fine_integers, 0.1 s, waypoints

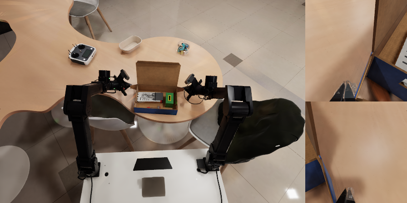R 455 -226 51, 54 65 -53, 77 -64 -1, 0. L 494 123 52, 38 -76 -52, -89 -45 1, 0. Camera -145 12 875, 53 -3 -85, -5 -100 1
45524,-22550,5101,-22056,-10203,-12220,0,49398,12311,5170,20152,-12296,11282,0

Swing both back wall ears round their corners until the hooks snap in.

43581,-21458,5593,-21757,-10367,-12396,0,46853,11742,5631,19891,-12371,11358,0
